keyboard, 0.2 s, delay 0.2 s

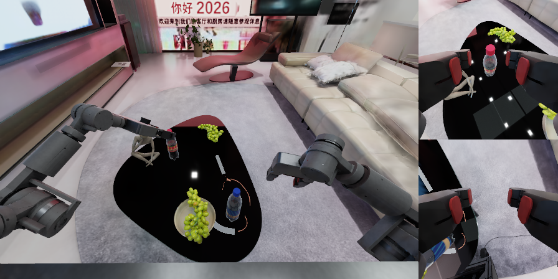R 363 695 504, 13 90 41, 95 0 -31, 106. L -257 600 757, 33 69 65, 87 5 -49, 106. Base. Camera 843, 0 65 76, 100 0 0

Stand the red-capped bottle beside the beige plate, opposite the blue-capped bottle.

L> d5 f8 w10 x1
